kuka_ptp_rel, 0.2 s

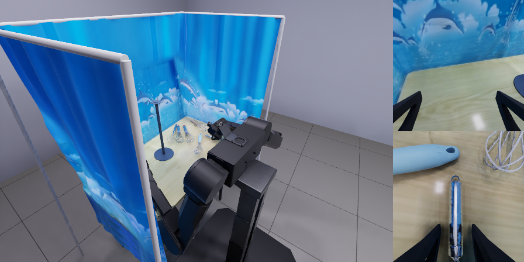R joints 3 52 3 -107 -40 1 63, 500 -412 19, 56 -4 -83, 24 -95 21, 40. L joints 11 -12 5 120 18 -4 -59, 580 238 164, 94 -13 -30, -14 -99 1, 99. Torso joints 120. Base. Camera -149 565 871, 53 -63 -56, -77 -64 0

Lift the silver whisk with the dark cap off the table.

R: PTP_REL {A1 0.09, A2 -0.06, A3 0.04, A4 0.13, A5 0.14, A6 0.03, A7 -0.03}
R: GRIP(39.3)
